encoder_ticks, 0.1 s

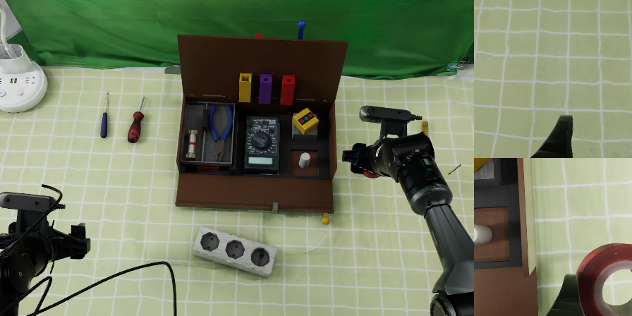R joints 12 106 -82 -5 49 17, 437 -226 126, 35 0 -94, -3 -100 -1, 56. L joints 12 55 -40 -11 44 20, 247 331 173, 56 0 -83, 1 -100 1, 72. Camera 11 9 1027, 42 3 -91, 7 -100 0
2182,3251,1115,1986,2604,2240,56,2189,2677,1598,1922,2553,2273,72

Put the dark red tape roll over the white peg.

2256,3294,1016,1941,2668,2379,45,2189,2677,1598,1922,2553,2273,72
